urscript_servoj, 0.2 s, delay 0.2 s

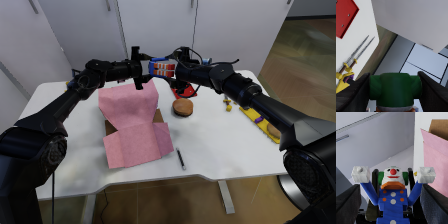R joints 18 100 -83 67 19 42, 490 -49 253, 75 56 -35, -49 12 -87, 64. L joints -15 118 -107 -74 39 -34, 537 7 230, 58 -75 -32, 49 1 87, 49. Camera -15 -10 607, 65 -5 -76, -7 -100 0
servoj([0.3146, 1.7491, -1.4501, 1.1653, 0.3263, 0.7245]) # right
rq_move(92) # right
servoj([-0.2566, 2.0657, -1.8590, -1.2914, 0.6738, -0.5906]) # left
rq_move(129) # left

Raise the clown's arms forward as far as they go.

servoj([0.2981, 1.7712, -1.4686, 1.1522, 0.3419, 0.7252]) # right
rq_move(90) # right
servoj([-0.2553, 2.0685, -1.8631, -1.2917, 0.6800, -0.5875]) # left
rq_move(238) # left
